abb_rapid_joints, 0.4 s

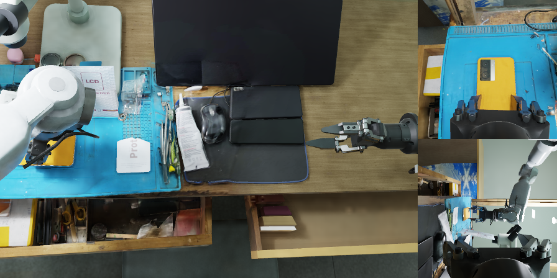R joints 54 28 -136 97 -51 31 68, 356 -121 188, 1 100 -7, -3 7 100, 88. L joints -18 -19 69 -107 -155 -37 -85, 389 426 21, 1 38 -93, 100 -4 -1, 55. Camera 143 189 846, 30 -15 -94, -5 -99 14
T_ROB_R: MoveAbsJ [54.0,27.9,-136.4,97.5,-51.4,31.0,67.9], vmax, fine, tool0;
T_ROB_R: g_MoveTo 88.5;
T_ROB_L: MoveAbsJ [-17.9,-19.4,69.2,-106.5,-155.3,-37.5,-84.9], vmax, fine, tool0;
T_ROB_L: g_MoveTo 55.4;

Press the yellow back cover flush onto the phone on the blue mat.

T_ROB_R: g_MoveTo 89.3;
T_ROB_L: MoveAbsJ [-35.1,-16.2,82.8,-114.6,-158.1,-40.7,-87.5], vmax, fine, tool0;
T_ROB_L: g_MoveTo 89.4;
